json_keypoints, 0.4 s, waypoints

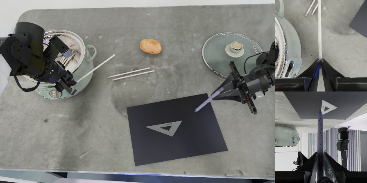R 318 -162 138, -22 88 -42, -97 -23 1, 9. L 329 262 174, 29 -27 -92, -67 -74 1, 3. Camera -3 6 720, 49 9 -87, 7 -100 -7
{"right": {"points": [344.0, -267.7, 188.6, 332.2, -158.7, 137.7, 304.0, -165.5, 138.0]}, "left": {"points": [295.1, 294.9, 284.6, 321.5, 253.6, 174.4, 337.3, 270.8, 174.2]}}

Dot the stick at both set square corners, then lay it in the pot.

{"right": {"points": [344.0, -267.6, 188.7, 327.9, -159.7, 137.7, 308.4, -164.4, 137.9]}, "left": {"points": [352.7, 395.8, 283.5, 386.0, 376.4, 169.5, 391.3, 395.7, 169.5]}}
